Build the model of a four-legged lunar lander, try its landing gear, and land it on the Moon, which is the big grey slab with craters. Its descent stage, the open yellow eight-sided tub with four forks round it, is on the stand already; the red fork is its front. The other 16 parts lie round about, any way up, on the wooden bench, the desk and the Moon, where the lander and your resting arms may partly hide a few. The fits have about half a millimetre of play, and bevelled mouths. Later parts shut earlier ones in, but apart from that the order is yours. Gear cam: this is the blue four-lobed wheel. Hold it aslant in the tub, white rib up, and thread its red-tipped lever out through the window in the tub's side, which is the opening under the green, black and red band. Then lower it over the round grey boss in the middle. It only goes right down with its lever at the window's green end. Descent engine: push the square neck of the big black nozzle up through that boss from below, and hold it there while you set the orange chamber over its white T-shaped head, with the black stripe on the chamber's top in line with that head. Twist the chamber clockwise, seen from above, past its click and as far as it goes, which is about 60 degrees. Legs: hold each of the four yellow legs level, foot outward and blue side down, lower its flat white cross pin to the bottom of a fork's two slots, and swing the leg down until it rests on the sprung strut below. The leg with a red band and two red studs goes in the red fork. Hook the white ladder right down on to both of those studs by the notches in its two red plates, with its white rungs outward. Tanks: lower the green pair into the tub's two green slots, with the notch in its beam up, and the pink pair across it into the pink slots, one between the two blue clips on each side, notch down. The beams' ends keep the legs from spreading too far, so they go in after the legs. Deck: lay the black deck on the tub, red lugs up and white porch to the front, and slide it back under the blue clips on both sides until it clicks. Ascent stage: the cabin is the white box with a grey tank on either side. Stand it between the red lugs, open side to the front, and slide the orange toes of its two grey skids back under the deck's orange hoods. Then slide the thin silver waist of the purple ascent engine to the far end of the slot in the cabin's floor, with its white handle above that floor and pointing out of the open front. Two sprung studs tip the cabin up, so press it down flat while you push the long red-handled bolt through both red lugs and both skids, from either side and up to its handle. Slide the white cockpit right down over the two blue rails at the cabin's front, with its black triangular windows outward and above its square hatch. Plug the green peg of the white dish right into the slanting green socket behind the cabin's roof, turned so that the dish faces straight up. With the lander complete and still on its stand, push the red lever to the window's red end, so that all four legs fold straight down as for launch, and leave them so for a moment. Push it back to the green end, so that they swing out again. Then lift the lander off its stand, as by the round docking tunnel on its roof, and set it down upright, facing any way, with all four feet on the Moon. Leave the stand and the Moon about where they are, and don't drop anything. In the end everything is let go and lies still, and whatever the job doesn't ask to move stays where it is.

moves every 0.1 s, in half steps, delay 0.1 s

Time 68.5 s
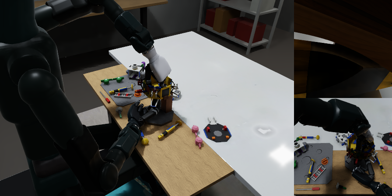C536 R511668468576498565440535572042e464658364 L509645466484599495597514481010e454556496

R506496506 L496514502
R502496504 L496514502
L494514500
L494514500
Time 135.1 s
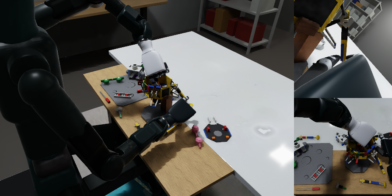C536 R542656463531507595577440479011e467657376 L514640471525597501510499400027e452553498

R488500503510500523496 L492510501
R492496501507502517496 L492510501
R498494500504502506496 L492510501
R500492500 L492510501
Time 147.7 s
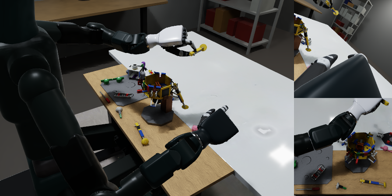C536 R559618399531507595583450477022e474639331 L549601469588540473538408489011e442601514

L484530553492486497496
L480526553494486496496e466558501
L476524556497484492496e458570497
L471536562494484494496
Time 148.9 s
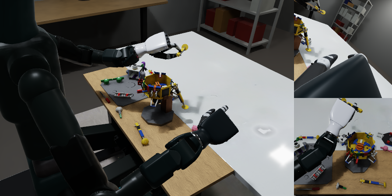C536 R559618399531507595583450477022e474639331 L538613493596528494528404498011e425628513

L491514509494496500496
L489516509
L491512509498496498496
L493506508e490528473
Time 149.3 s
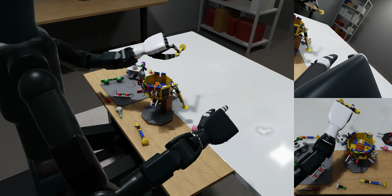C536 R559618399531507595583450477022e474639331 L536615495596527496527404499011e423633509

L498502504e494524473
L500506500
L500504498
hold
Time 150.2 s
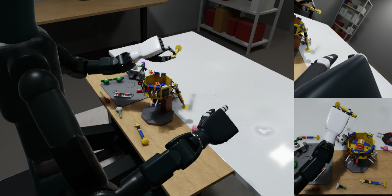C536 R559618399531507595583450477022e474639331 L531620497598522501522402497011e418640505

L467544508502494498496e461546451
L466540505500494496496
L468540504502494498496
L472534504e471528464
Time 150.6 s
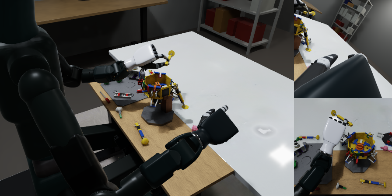C536 R559618399531507595583450477022e474639331 L525628498598520506520402494011e410647498

L478524502502496498496e477528456
L484518501
L490516497
L492514495
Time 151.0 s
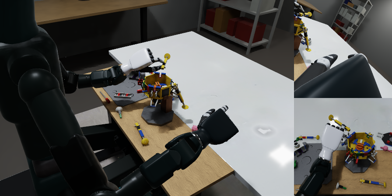C536 R559618399531507595583450477023e474639331 L521632499598519509519402493011e406651493

L494514496e495514462
L494514494e495516456
L494518496496498500496
L494514496
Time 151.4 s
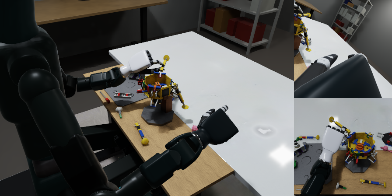C536 R559618399531507595583450477023e474639331 L520634498598518509519402493011e405653487

L496508498
Le501504488
Le501502488
hold
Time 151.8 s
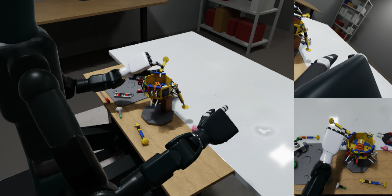C536 R559618399531507595583450477023e474639331 L519635498598519509519402493011e405654486

hold
hold
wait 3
R492462525496488494480
R486424553493476487480
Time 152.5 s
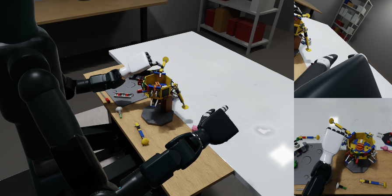C536 R558618400530508595584450478020e475638331 L519635497598518509519402493011e405654485

R479392567491468481494
R475380568490468477505
R469388566484468475505
R463394563482468475505
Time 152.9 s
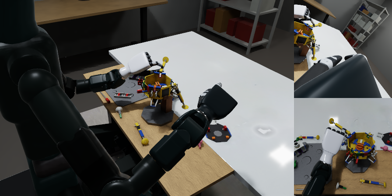C536 R553604412511514598582443499004e485629332 L519635497598518509519402493011e405654485

R462408557480472474505
R460418553478476474505
R458436551474478476505
R458446549474478474505
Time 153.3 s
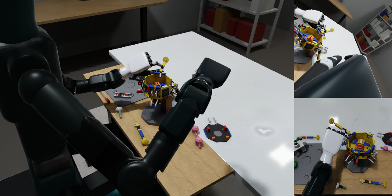C536 R545592423495530595572435525004e496617335 L519635497598518509519402493011e405654485

R465462546472482474505
R469476544472484474505
R473490542472486474505
R477502544470488474505
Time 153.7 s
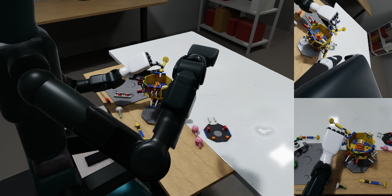C536 R538590432489551585558434547004e504607339 L519635497598518509519402493011e405654485

R479516545470490476505
R481520547472490476505
R480532551472490474505
R480538555474490474505
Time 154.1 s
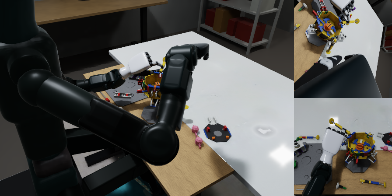C536 R536598439496572569546440565004e508602346 L519635497598518509519402493011e405654485

R483518541487492485505
R481520541487490485505e514486529
R485540545480492476505e513484537
R487524535487492483505
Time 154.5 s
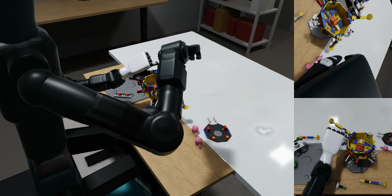C536 R533609447505584555533447578004e511600354 L519635497598518509519402493011e405654485

R481518543491490483505
R481536547486490475505
R473536544487488483505
R466532548489484483505e507496541
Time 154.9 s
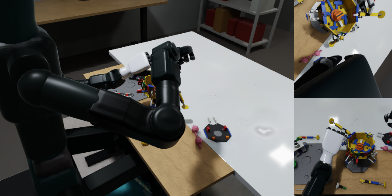C536 R530615454512587548522451584004e513601360 L519635497598518509519402493011e405654485

R468538552488484475505e507496545
R471524546491486481505
R462520551495484482505
R460528553496482476505
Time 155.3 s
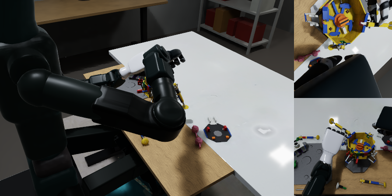C536 R527622460521588542510456589004e514601367 L519635497598518509519402493011e405654485

R452532547495482484505
R448530546495480486505e499506540
R448530546495478482505e499504540
R455520543499480484505
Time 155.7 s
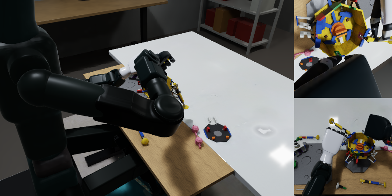C536 R520629467529587540494460592004e513604374 L519635497598518509519402493011e405654485

R463516537503486488505
R470526526501488492505
R470528522500490496505
R481518513500494498505
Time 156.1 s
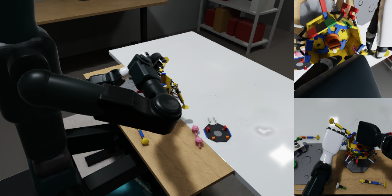C536 R515633473534584543483461590004e513606378 L519635497598518509519402493011e405654485

R487518507500496502505e500498504
R494518504500498500505e502496500
R500512500500500500505
R502508500500500500505
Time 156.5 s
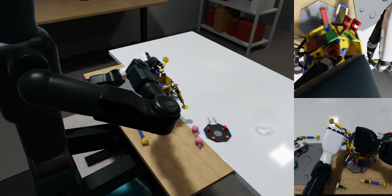C536 R512637474532585543481462590004e512608379 L519635497598518509519402493011e405654485

R500512498498500500505
R500516498498500500505
R500520496498500502505
R500520494496500502505
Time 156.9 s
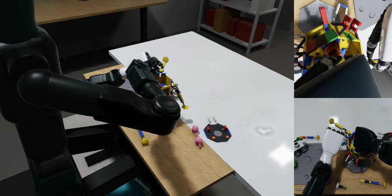C536 R512638474533584544480461590004e512608379 L519635497598518509519402493011e405654485

R500518494496502502505
R500518494496502502505
R500518496496500502505
R500518494496500502505
R500518494496502502505
R500518494496502502505
R500518496496500502505
R500518494496500502505
R500518494496500502505 L498506496
R500518494496500502505 L499510490500498498496
R500518494496500502505 L497512492
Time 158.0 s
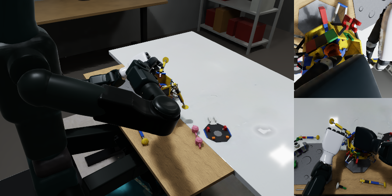C536 R512638474532584544480460590004e512608379 L519636497598518509519402493011e405654485

R500518494496502502505 L494510496
R500518496496502502505 L496506500e499504480
R498518496496500502505 L500504500e504504476
R500518494496500502505 L506504498
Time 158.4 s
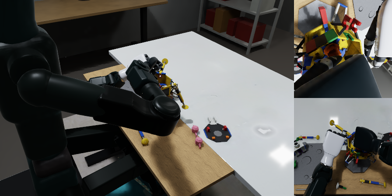C536 R512638474532584544480460590004e512608378 L519637496598517510518402492011e405655482

R500518494494502502505 L510504499
R500518494494502502505 L504502500
R500518494496500502505 L498504502
R500518494496500502505 L498506500
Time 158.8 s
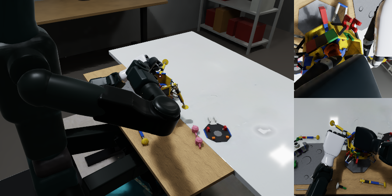C536 R512638474532584544480460590004e512608378 L519638496598517510517402493011e405655480

R500518494494500502505 L500510500
R500518494494502502505 L500508500
R500518494496500502505 L500508500e501502490
R500518494496500502505 L500504500
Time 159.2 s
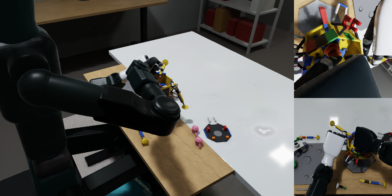C536 R512638474532584544480460590004e512608378 L519639496598517510518402493011e405655480

R500518494496500502505
R500518494494502502505
R500518496494500502505
R500518494496500502505
R500518494496500502505
R500518494494502502505 L500506500
R500518494494502502505 L500512498
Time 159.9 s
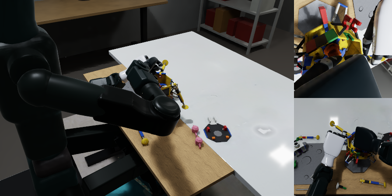C536 R512638474532584544480460590004e512608378 L519639496598517510518402493011e405655479

R500518494496500502505 L500514500
R500518494496500502505 L500514500
R500518494496502502505 L500514500
R500518494494502502505 L500514502
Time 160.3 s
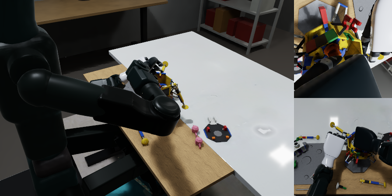C536 R512638474532584544480460590004e512608378 L519641496598517510518402493011e405655479

R500518494496500502505 L500514502
R500518494496500502505 L500512500
R500518494496500502505 L500510500
R500518494494502502505 L500512500
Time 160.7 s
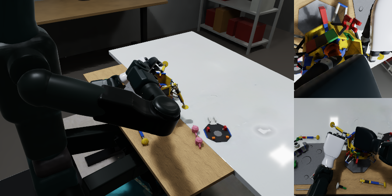C536 R512638474532584544480460590004e512608378 L519641496598515510516402492011e405655478

R500518494494502502505 L500512500
R500518494496500502505 L500510500
R500518494496500502505 L500510500
R500516494496500502505 L500510500
R500518494494502502505 L500510500
R500518494494502502505 L500506500486500505496
R500518494496500502505 L500504498471500510496
R500518494496500502505 L500506498463500511496
R500518494494500502505 L500506496463500509496
R500518494494502502505 L500506496463500509496
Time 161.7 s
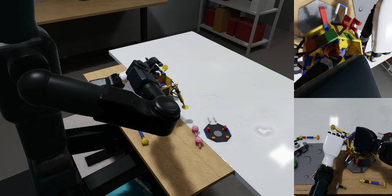C536 R512638474532584544480460590004e512608378 L519642496597523506522403511011e405656475

R498518496496500502505 L500504496463500509496
R500518494496500502505 L500504496463500509496
R500516494496500502505 L500502496463500509496e500500494
R498516494496500502505 L498502494463500509496e502500498
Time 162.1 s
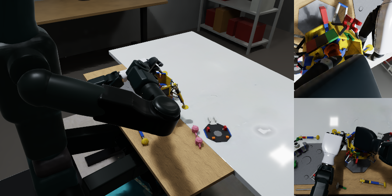C536 R512638474532584544480460590004e512608378 L519644495595530498529412537011e406656471

R498516494496500502505 L498500494465500507496
R498516496496500502505 L501500492465500507496
R498516496496500502505 L498502494463500507496
R498516496496500502505 L500498496478500504496e504498500
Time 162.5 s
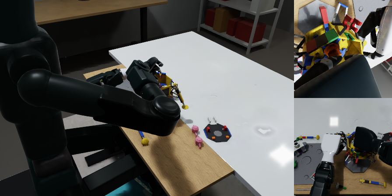C536 R512638474532584544480460590004e512608378 L519646494593535490534426558011e406656469

R498516494496500502505 L500496498494498502496e499500510
R498516494496500502505 L500494496
R498516496496500502505 L502494498
R498516496496500502505 L502494498
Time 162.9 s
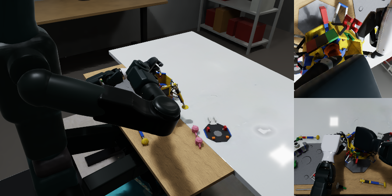C536 R512638474532584544480460590003e512608378 L518646494593535489534430563011e407656469

R498516494496500502505 L502494498
R498516494496500502505 L502494498
R498516494496500502505 L500496498
R498516496496500502505
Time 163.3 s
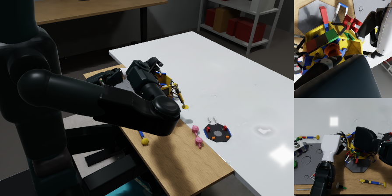C536 R512638474532584544480460590003e512608378 L518646494593536488535430563011e407656469

R498516496496500502505
R498516496496500502505
R498516494496500502505
R500502498498500500505 L500498500500500500527
R502488502500500500505 L500500498500500500527
R503462492500502504505 L500500500500500500513
R505434484502502506505 L500500502500500498505
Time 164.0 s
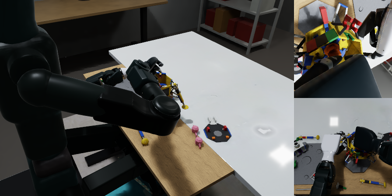C536 R512638474531585543481461590003e512607378 L519646494592536488535431563023e407656469

R509436489504502500505
R514436477508504503505 L488498505
R507440460509504513505 L475494510e479506516
R516432449511506515505 L467492514e473508518
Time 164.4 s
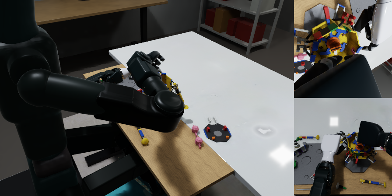C536 R512627468524586544486458590003e514601374 L517645493593535486536431563023e405656470

R519448461509506509505 L475494516
R515450459513506509505 L479504535505498508500
R506448448517504517505 L480512549509502515500
R510448443519504517505 L480508557511502513500
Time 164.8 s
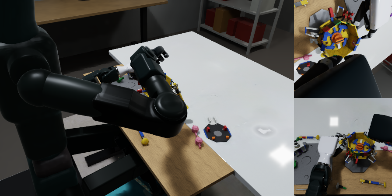C536 R512618462517585550492451587003e514597364 L513647495590540486540432561024e402657474

R520472443519506517505 L489512569515502517500
R524490446523508518505 L496522576518502525500
R521502453517508515505 L499514570515500519500
R527532458515510515505 L501512570515498519500
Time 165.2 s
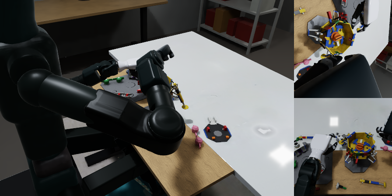C536 R514612453508578562500438579003e511597350 L511651506583554487552433554024e402655485

R535548462521510518505 L501522572514496523500
R537558463517512517505 L503516570512496521500
R531570460509512513505 L503514566513494519500
R525572466509512509505 L503514568513492519500
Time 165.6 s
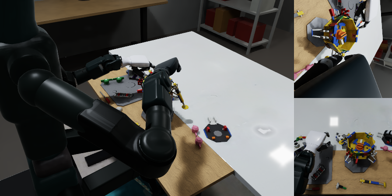C536 R519620447503570571510429570003e505604339 L511657517573567491562439549024e404651495

R523576466509512509505 L503518568513492519500
R514556475506508506505 L504508550511494513500
R506556476504506506505 L504510550511492513500
R504558476506506504505 L504518556511490517500
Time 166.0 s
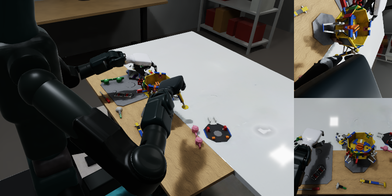C536 R523632441504567574517426566003e499611333 L511661526565576499568444548024e408647501

R502572472504506504505e463546481 L501522564510488521500
R500556478502504504505e471538486 L502508548509492513500
R490556479502504506505 L505506546511492511500
R488558477504502502505 L502514554513488515500
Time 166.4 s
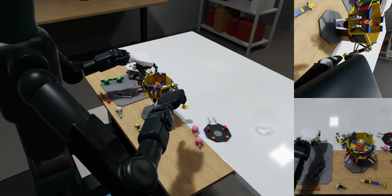C536 R524643437505566575521426564003e493617330 L511666535555584506572450548024e412643504

R486568471502504504505 L502518560515486517500
R492554477500504504505 L503506544511490511500
R487546481502502502505 L503502538511492509500
R485542483502502500505 L501504540513490509500
